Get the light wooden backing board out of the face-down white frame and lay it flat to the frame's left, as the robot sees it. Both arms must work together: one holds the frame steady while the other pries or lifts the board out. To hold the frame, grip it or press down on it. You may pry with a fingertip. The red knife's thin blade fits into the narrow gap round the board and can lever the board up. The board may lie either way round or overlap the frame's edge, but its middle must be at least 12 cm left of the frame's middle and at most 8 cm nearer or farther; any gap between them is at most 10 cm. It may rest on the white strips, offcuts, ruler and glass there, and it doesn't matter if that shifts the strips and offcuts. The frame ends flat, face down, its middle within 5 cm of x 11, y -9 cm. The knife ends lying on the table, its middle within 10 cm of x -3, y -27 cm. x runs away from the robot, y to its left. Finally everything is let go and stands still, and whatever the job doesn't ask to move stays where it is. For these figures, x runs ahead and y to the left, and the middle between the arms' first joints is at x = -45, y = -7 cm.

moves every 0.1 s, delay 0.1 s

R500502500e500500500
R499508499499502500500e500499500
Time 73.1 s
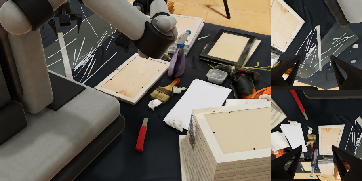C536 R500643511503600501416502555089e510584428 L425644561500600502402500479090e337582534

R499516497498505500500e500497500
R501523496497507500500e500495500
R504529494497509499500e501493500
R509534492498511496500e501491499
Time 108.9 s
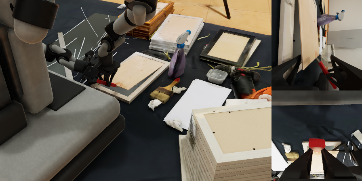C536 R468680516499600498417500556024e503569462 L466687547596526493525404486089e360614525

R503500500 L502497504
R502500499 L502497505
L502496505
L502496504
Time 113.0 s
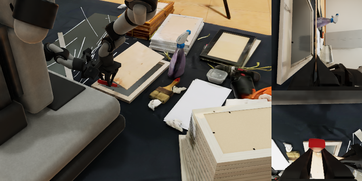C536 R470680516500600498417501556024e503568461 L464683550597522494521403486003e357613525

R509498494 L472497521
R513497493 L471498522
R516496491501499500490 L469499522
R519496489 L467500524
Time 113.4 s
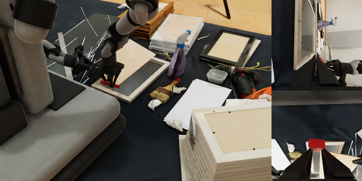C536 R473679513500600499417501556024e504567459 L453683556597522494521403486003e353609527

R512498493 L479499518
R512500498504498497490 L481498516
R513501500508496496490 L476498517
R517501498509496495490 L469498523
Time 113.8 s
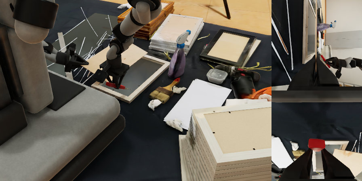C536 R478679511502600502416500554024e505565456 L443683563597522494521403487003e351606528

R514500499505498497490 L477498519
R514501502507497496490 L480498517
R516503503510495494490 L477499517501500500498
R517503500510496494490 L473500521
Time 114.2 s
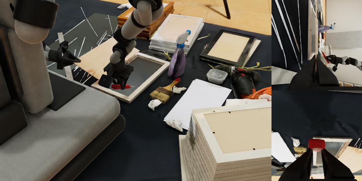C536 R484680511508599513413500550024e506564453 L433684569597523494522403486003e350604530

R521506499512496494490 L478503518502500502498
R523508503515495493490 L483507514503500503498
R521516499516497492490 L490510510504500504498
R518524495516499492490 L497510506504500503498
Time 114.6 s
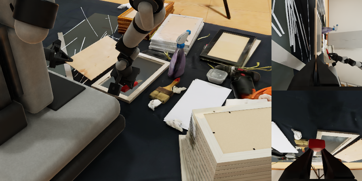C536 R493682513517593534410500544024e506565449 L423687575596529495528405484003e351603531

R515528494515500493490 L500507506503500502498
R512527495512500494490 L500504506
R505518497507499497490 L502501505e502505498
R498515499504499500490 L501501503
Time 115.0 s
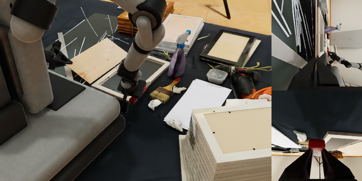C536 R501691511526583550410502544024e506574446 L422691576595532495530407480003e352604531

R496514503503499500490
R497515503 L502502497
R496512502 L502501498
R496509504
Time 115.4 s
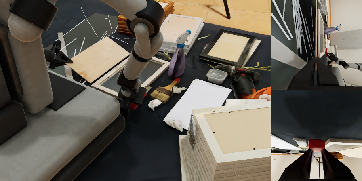C536 R501697510527581552410502544024e505579447 L423691577595532496530407479003e353605531

R497507504
R497507503
R497507503
R497506504
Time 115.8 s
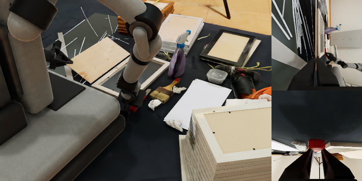C536 R501700510527581552410502544024e504582447 L423691577595531496530407480003e353605531

R497505504
R497503503
R497501503
R498500504
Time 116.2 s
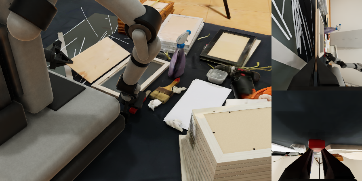C536 R501701510527581552410502544024e504584448 L423691577595531496530407480003e353605531

R498500504
R498500504
R497500503
R497500503
R498500502
R498500502
